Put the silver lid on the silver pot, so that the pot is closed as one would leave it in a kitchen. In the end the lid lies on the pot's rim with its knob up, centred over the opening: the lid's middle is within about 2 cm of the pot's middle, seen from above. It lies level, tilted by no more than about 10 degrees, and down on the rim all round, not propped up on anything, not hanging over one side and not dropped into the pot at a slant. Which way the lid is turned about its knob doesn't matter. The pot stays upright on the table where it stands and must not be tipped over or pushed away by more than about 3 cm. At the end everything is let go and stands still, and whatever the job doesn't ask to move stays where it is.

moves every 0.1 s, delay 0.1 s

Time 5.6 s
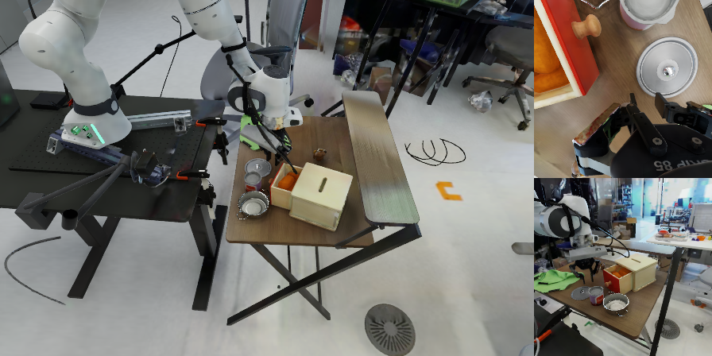C548 R508702449500600501420500560035e435547453

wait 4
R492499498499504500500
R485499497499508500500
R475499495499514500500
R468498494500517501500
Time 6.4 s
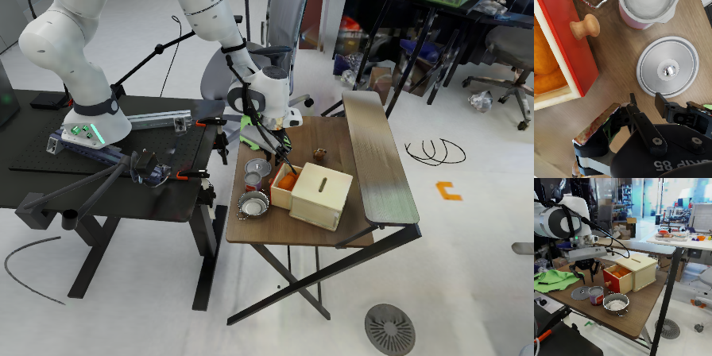C548 R507703448500600501422500563035e435547453

R465496494500517501500
R472492497500513501500
R475491498500512500500
R479491498500511500500
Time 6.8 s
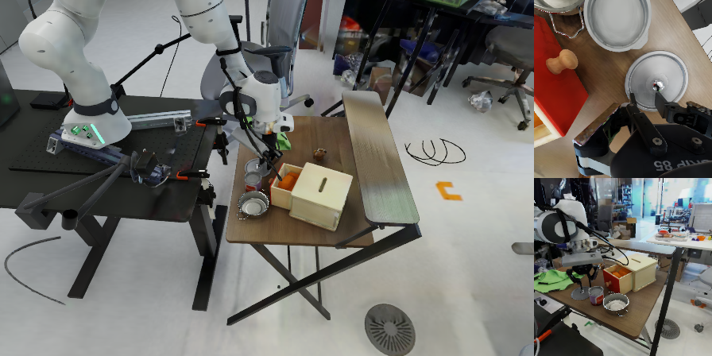C548 R501705447500600501429499570035e435547453

R479493498500511500500
R480494498500510500500
R482494498500509500500
R485496499499507500500
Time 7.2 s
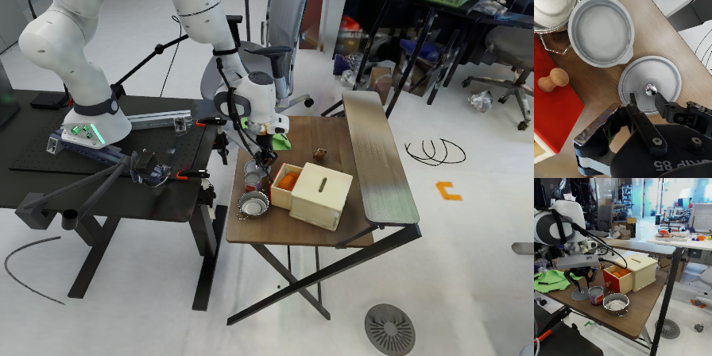C548 R497705446500600501434499575035e434546453

R488497499499506500500
R491499499499505500500
R492498500500504500500
R493497500500504501500
